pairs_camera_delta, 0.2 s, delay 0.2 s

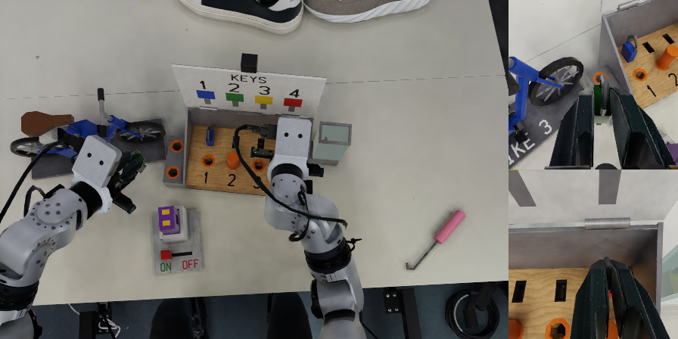R 59 -58 784, 8 -65 76, 100 10 -2, 4. L -187 -17 719, 44 -52 73, 85 51 -14, 12. Camera 835, 0 -27 -96

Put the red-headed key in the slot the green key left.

R: position x=-1 y=+5 z=+22 rotation rx=-0.3 ry=+0.4 rz=-0.1 grip=-4 | L: position x=+0 y=+0 z=+0 rotation rx=+0.0 ry=+0.0 rz=-0.1 grip=-12
